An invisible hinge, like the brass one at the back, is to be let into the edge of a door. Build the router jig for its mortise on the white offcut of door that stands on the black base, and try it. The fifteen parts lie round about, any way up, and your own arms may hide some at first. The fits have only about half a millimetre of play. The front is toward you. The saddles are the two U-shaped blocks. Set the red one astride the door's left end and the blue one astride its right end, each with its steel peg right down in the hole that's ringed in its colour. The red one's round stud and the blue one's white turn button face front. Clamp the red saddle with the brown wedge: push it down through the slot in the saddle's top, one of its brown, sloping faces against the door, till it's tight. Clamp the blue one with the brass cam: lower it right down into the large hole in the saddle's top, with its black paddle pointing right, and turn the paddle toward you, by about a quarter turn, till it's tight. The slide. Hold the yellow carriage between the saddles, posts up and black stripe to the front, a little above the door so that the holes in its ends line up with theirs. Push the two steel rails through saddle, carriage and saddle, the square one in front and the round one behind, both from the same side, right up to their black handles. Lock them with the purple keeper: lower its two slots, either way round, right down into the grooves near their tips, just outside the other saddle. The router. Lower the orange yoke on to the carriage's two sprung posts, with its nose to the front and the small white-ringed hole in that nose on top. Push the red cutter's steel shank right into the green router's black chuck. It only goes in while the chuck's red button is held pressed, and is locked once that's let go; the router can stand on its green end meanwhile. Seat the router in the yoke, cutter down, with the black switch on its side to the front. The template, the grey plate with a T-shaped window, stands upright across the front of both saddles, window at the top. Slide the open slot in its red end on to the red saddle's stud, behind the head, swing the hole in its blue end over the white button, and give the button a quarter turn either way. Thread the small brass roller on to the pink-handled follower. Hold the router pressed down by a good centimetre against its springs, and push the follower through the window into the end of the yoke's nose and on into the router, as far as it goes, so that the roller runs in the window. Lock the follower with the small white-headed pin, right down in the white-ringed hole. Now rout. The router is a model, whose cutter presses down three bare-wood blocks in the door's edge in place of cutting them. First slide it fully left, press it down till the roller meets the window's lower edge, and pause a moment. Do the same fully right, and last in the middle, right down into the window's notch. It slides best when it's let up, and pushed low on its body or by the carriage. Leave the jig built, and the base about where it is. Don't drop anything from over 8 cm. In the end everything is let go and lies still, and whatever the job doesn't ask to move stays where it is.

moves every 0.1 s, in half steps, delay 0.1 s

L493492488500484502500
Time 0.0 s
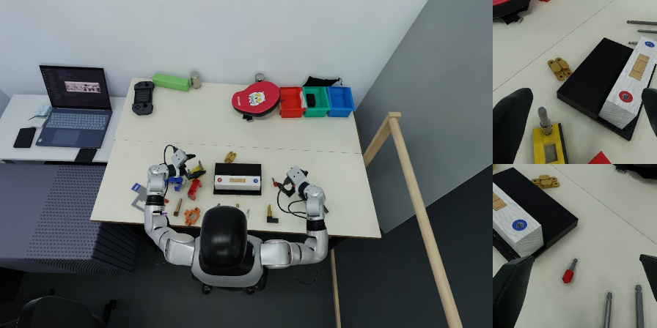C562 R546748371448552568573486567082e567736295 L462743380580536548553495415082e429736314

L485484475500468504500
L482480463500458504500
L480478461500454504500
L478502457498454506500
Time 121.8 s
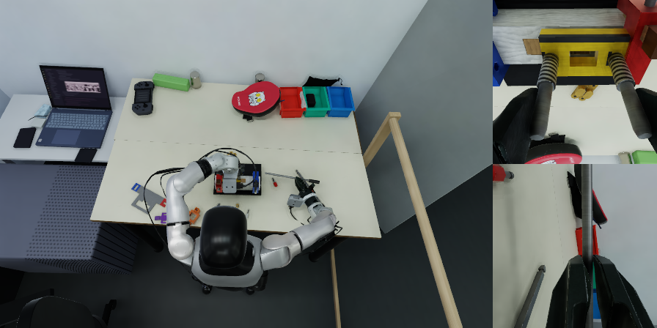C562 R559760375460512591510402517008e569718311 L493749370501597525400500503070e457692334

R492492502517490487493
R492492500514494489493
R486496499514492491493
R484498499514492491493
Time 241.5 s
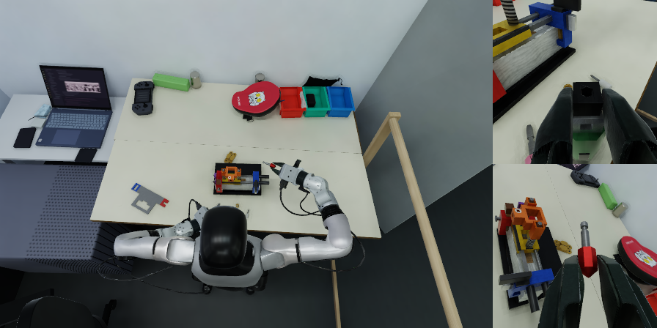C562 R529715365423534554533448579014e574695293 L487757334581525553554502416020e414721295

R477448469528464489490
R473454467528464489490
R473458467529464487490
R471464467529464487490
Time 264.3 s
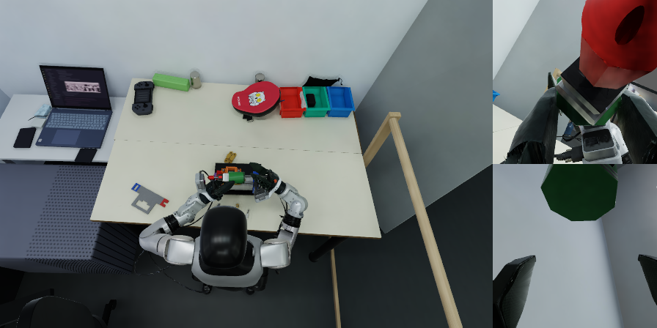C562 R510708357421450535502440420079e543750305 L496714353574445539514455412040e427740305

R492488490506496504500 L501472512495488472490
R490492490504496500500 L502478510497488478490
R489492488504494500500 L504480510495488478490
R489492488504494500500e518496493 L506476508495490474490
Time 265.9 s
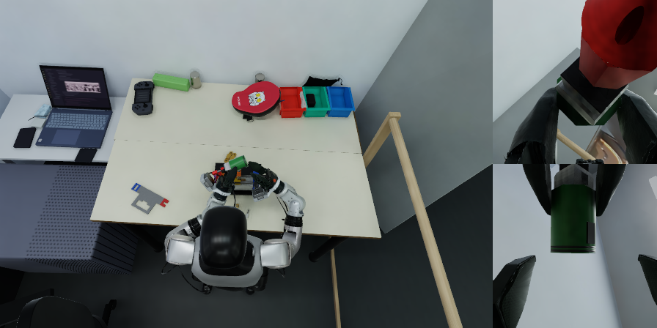C562 R509707357422446533506442419079e548749303 L497706360539429558509440421040e445751307

L502494494
L502496496
hold
hold
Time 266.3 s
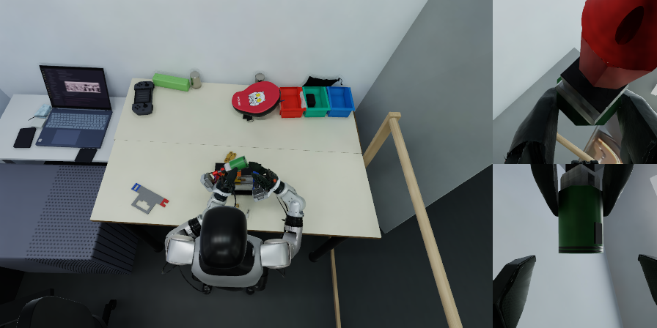C562 R510707357422446533506441419079e548749303 L497705359539428557509441420040e445751307

hold
hold
R478488511500502500475
R459474520500502500475
R457470520502500502486
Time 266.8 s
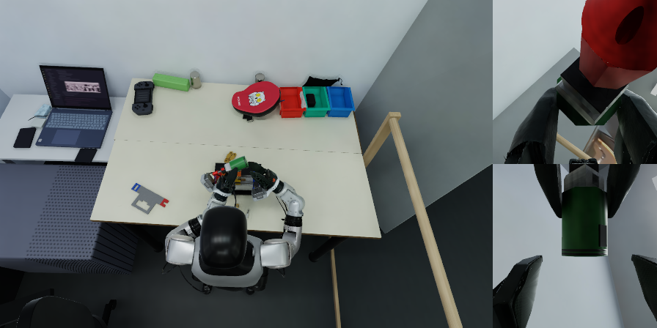C562 R508706358422447534505441419063e548749304 L497705359539428557508441420040e446751307

R465476516
R480490509
R492496506
R498500502
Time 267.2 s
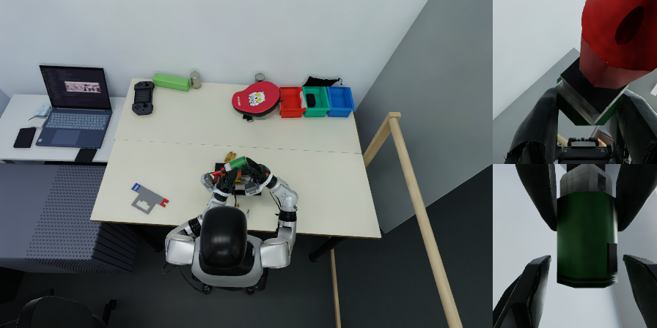C562 R503702360423446533506442419056e544749308 L497705359539428557508441420040e446751307

hold
hold
hold
R498498500500500500460
R498500500500500500460
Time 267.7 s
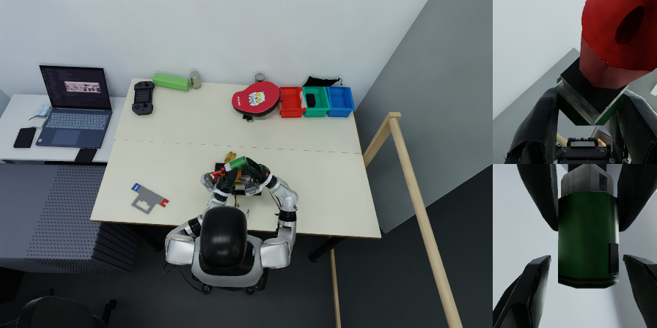C562 R502702360423446533506442419049e544749308 L497705359539428557508441420040e446751307

R498500500500500500460
R498500500500500500461
R498500500500500500461
R498500500500500500461
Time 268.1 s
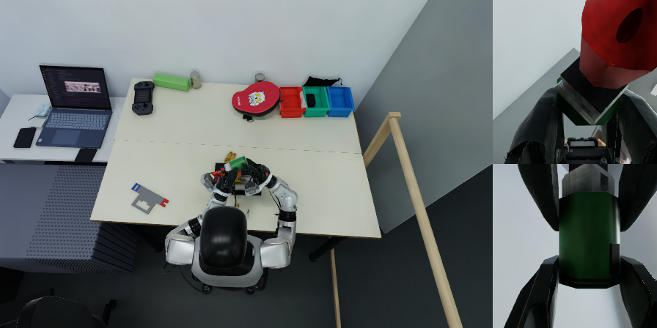C562 R502702360423446534506442419040e544749308 L497705359539427557508441420040e446751307

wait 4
L500500500500500500514
L500500502500500500509
L500500502500500500507
R504496498
R504496498 L498504504
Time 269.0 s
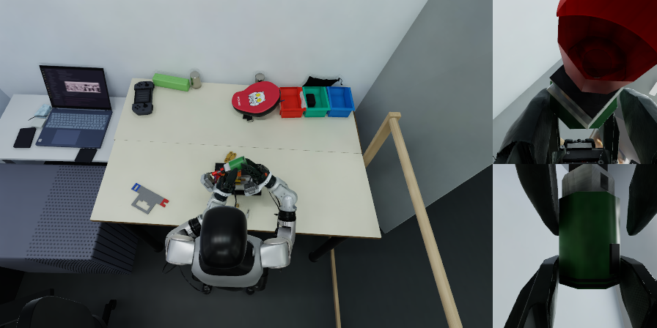C562 R502703361423447534505441419040e544749308 L497704358538427556508442419048e446751307

R504496500 L498504504
hold
hold
hold
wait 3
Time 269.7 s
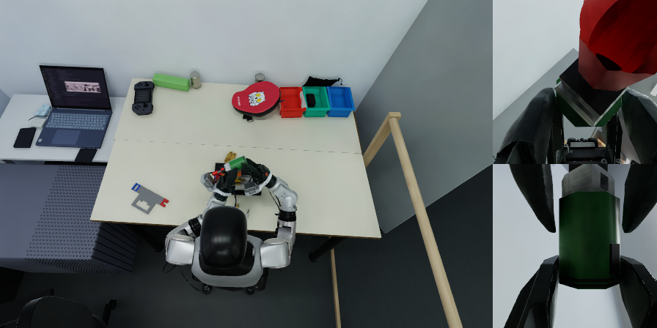C562 R502702361423446534505441419040e544748308 L497705359538427557508441419048e445752307

R494500504501504484490 L491516486
R488502509503508470490 L483534473
R483502513502512460490 L483534467499498514500
R483500513502514458490 L492526466499498528500
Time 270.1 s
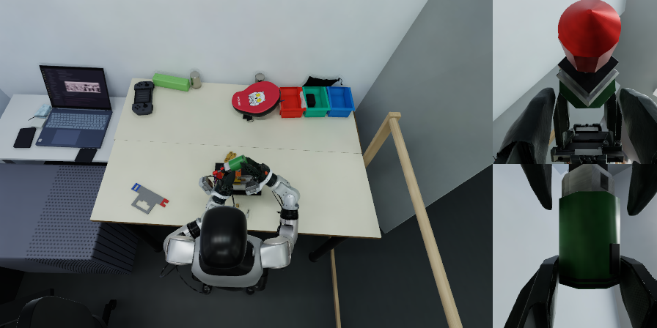C562 R501702362418455535497442418040e546746310 L495709357539429559510440421048e443752304

R481496515502514458490 L503512476500498538500
R481494517502512458490 L511508483496498542500
R481494517502512458490e527452533 L512510489496498544500
R483496519500514458490e527448531 L506514494496498544500
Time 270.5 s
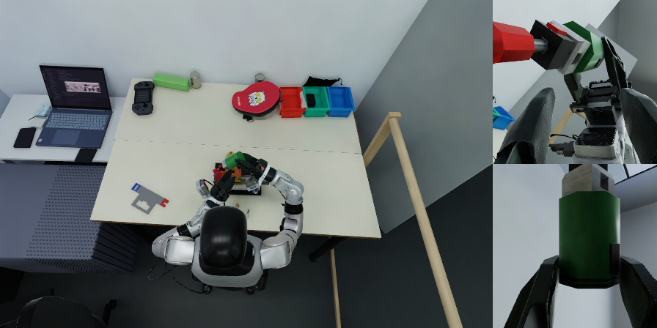C562 R498701364412473540478447418040e550741315 L495713354551439561523441422048e435749301

R485498521500516458490 L492526498496496544500
R483496521500514460490 L482534501496494544500
R489500523498516458490 L468548501494494544500
R491502522498516458490 L458558502494496542500
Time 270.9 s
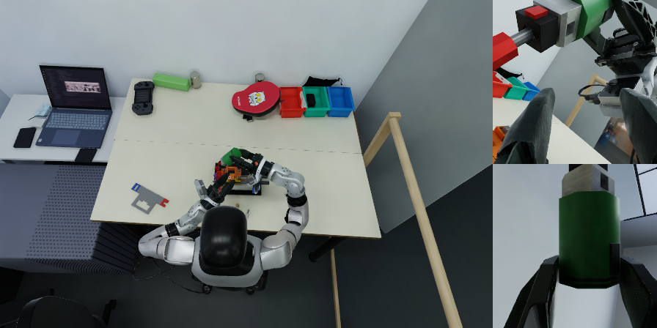C562 R494700366411496546460458419040e554731321 L494718354565459564541448425048e426742300

R497506518499512472490 L468538501495498526500
R497508518499512474490 L468534501497498522500
R499510520499516470490 L464540502497496526500
R499504518501514476490 L468536501499496522500
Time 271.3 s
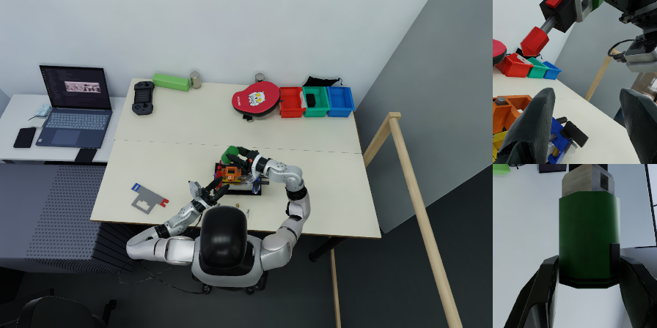C562 R491700368416516551446470421040e553722326 L487727353571477566553456428048e419733296

R501514518501514474490 L484514503500498510500e495494486
R501518520500516466490 L494500502
R501526518502516460490 L496498502
R503534518500516462490 L498496502
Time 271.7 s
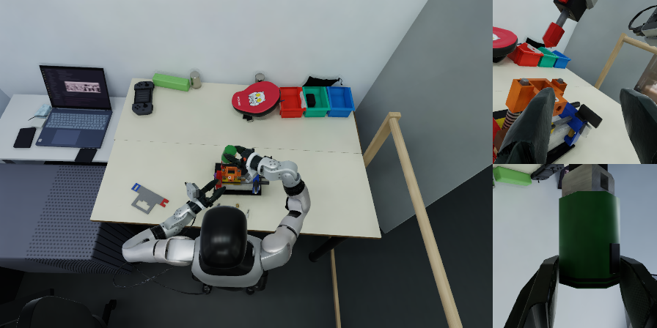C562 R490703370423531556437483424040e552716329 L485731354572483567557459429048e417731294

R507532518501514474490
R507522516501512482490
R507518512501510488490e506492498
R504514510504508492490e506494498
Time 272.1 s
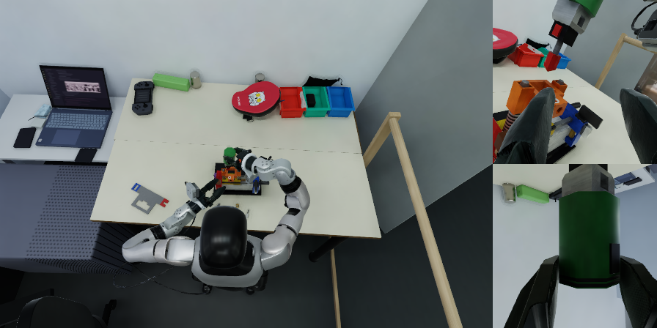C562 R490708371432543560432493427040e551712330 L485731354572483567557459429048e417731294

R504510510504508494490
R505506512504508496490
R509508514504510494490
R507506512504508494490
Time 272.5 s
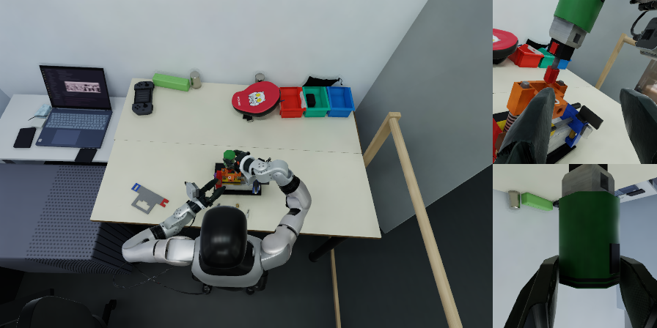C562 R490712371436547560431498428040e552712330 L485730354572483567557460429048e417731294

R507500512504506498490
R504494510502506500490
R506492510504506502490
R506492510504506502490
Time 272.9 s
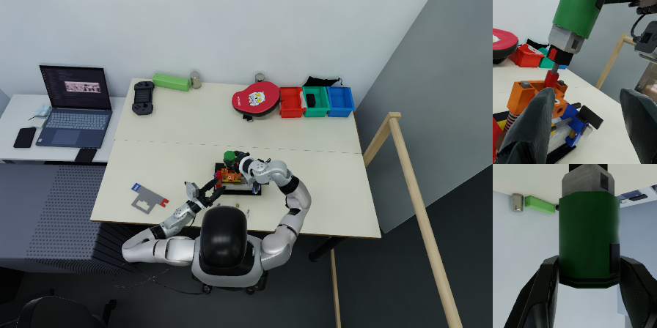C562 R490714371438549561430500429040e551712330 L485730354572483567557460429048e417731294

R507490512504506502490
R507488514504506504490
R507490512502506504490
R504492508
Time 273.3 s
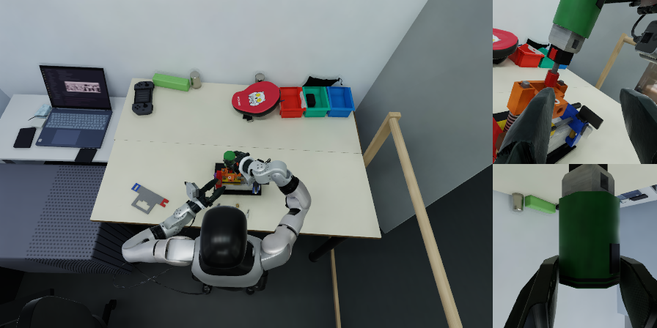C562 R490713371438548562430500429040e551712330 L485730354572483567557460429048e417731294

R502498504
hold
hold
hold
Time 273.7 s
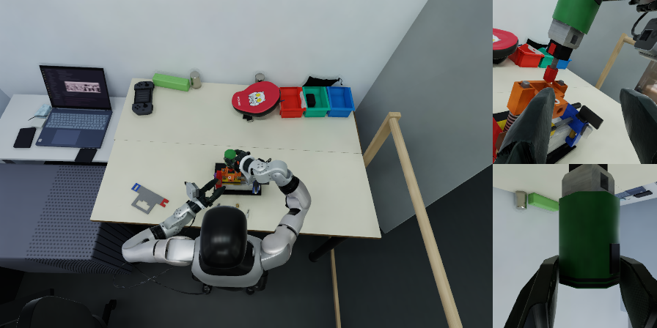C562 R490713372439547563428500430040e551712330 L485730354572483567557460429048e417731294

hold
R500502502500500498490
R502506504500500496490
R502518504
R500530500
R500536498
R498530498
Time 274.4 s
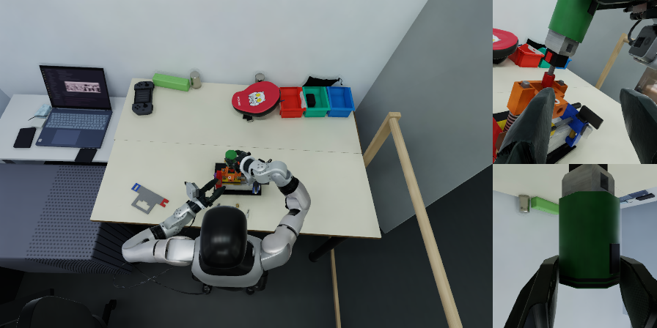C562 R491716373440549563428500431040e551714329 L485730354572483567557460429048e417731294

R498522498
R496516498
R496514498
R496514498
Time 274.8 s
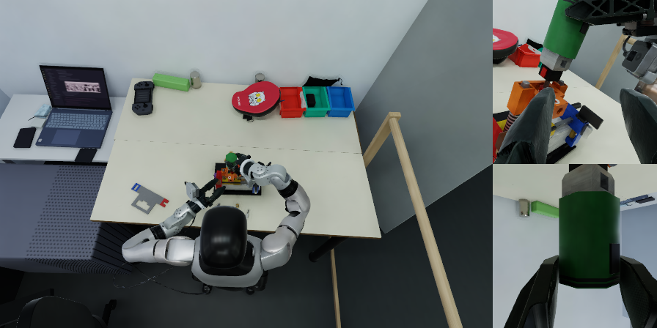C562 R491721373440549563428500431040e552717328 L485730354572483567557460429048e417731294

R498516498
R498514496
R498510496
R496508496
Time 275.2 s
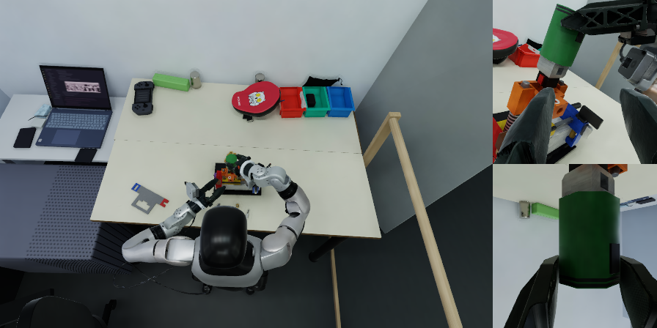C562 R491723373440549564428500431040e552719328 L485730354572483567557460429048e417731294

R496504496
R496504496
R496502496
R496502496
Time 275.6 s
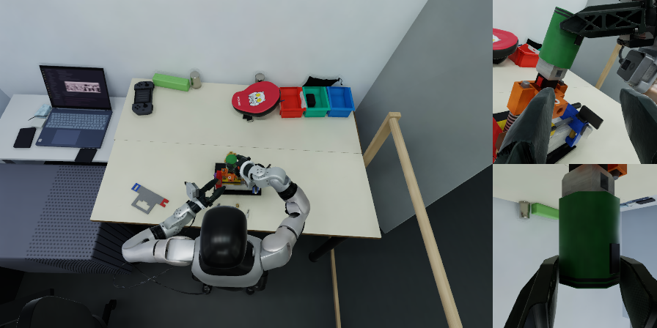C562 R491724373440548564428501431040e552720327 L485730354572483567557460429048e417731294

R498502496
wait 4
R500502500
hold
R500508500
R500512500
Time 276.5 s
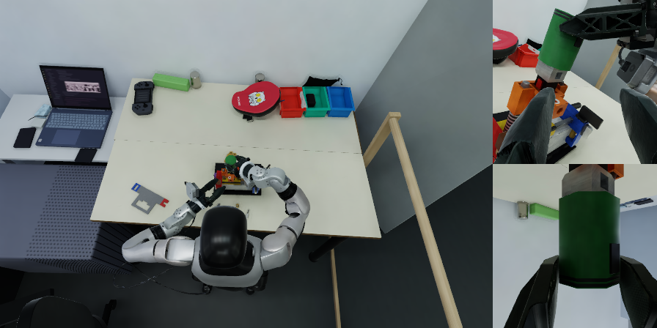C562 R491724372439548563428501430040e552720327 L485730354572483567557460429048e417731294

R498512500
R498512500
R498514500
R498512500
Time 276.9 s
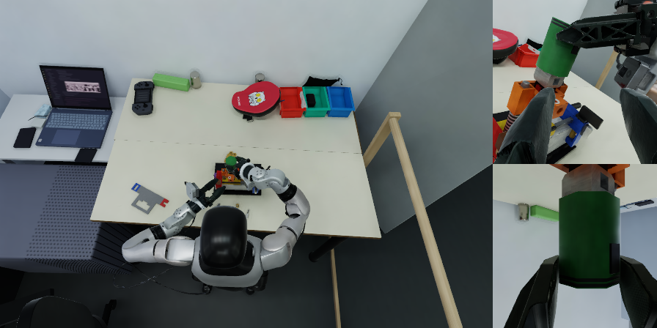C562 R491727372440549563428501431040e552722327 L485730354572483567557460429048e417731294

R496506500
R496504498
R498504498
R498504498
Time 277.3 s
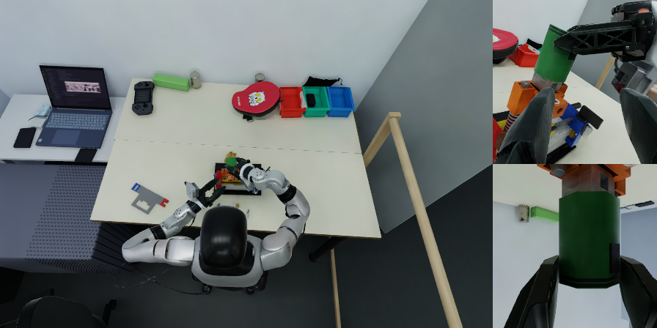C562 R491728373440549563428501431040e553723326 L485730354572483567557460429048e417731294

R498506498
R498506500
R498510500
R498516500
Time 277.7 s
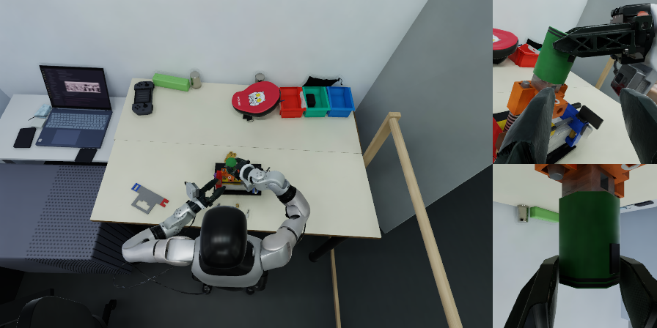C562 R491729372439548563428501430040e553724326 L485730354572483567557460429048e417731294

R500516500
R500516500
R498516500
R498516500
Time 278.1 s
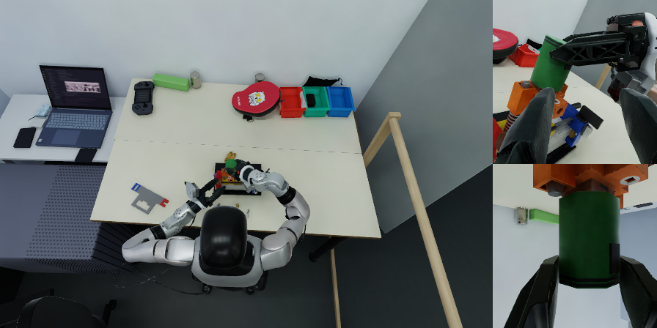C562 R490732372439548563428500430040e553725325 L485730354572483567557460429048e417731294

R500512500500500498490
R500508498
R500506498
R500506498e504492500
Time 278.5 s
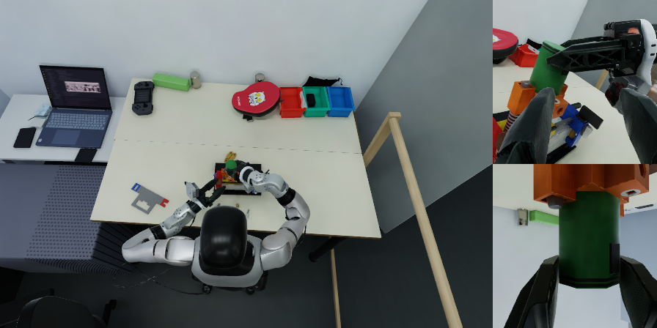C562 R490733372439548563428501430040e553726324 L485730354572483567557460429048e417731294

R500504498e504492500
R500506498
R500504500
R502504500
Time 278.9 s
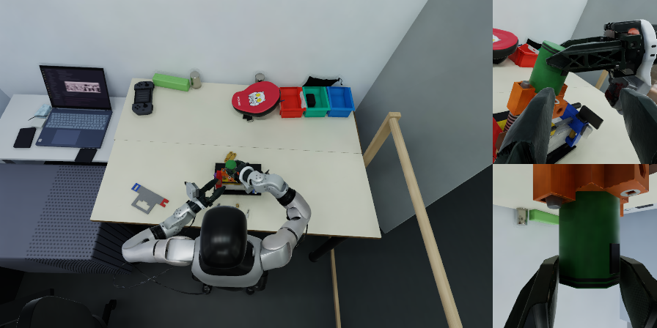C562 R490733372439548563428501430040e554725324 L485730354572483567557460429048e417731294

R502504500
hold
hold
R500502500500500498514
R500500500500500500509
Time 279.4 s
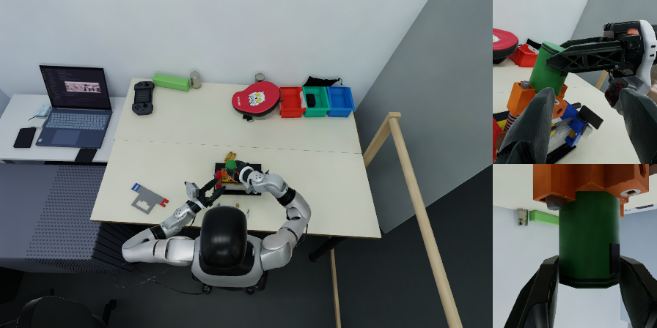C562 R490733372439548563428501430040e554725324 L485730354572483567557460429048e417731294

R500500500500500500507
R498496498
R498496500
R498496500
hold
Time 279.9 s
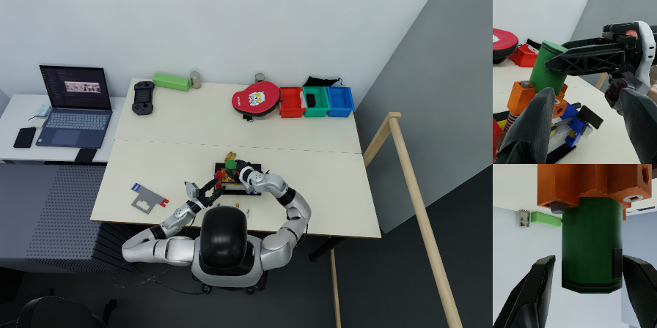C562 R491734373440549563428502431049e554725324 L485730354572483567557460429048e417731294

hold
hold
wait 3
R508488492500500500533 L482510501501506514534
R513476485500500500533 L464520502503514530534
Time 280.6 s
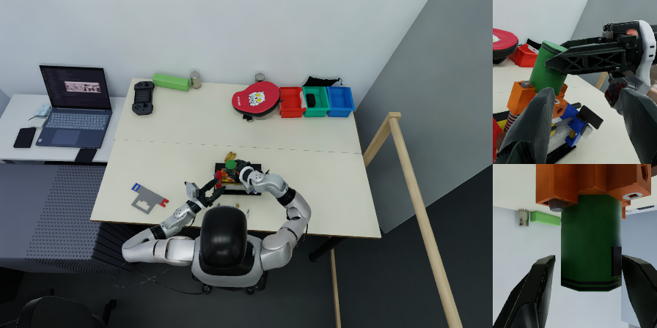C562 R491733373440548563428501431055e554725324 L484731354572483567557461428054e417729294

R521464475498498498520 L452526504502518540521
R523456469 L450526506502518538500
R511454475 L450524506502518538500
R495456482 L448524508502520538500
